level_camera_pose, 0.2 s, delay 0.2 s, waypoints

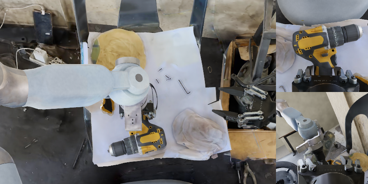R 195 997 236, -95 17 27, 32 43 84, 72. L 5 1218 232, 9 99 -8, -100 9 -3, 54. Camera 1291, 0 97 25, 100 0 0
R549749309405517527532543584072 L501805308509599492400509497054

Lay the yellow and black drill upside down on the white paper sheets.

R549750309405516527531544584072 L501805309509599493400509497013
